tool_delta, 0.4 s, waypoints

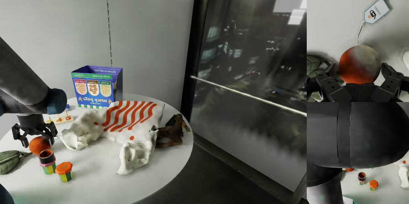R -444 475 548, -1 100 0, 98 0 18, 85. Camera 518, 2 44 90, 100 -4 0

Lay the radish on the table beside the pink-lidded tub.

R501500398500500500501
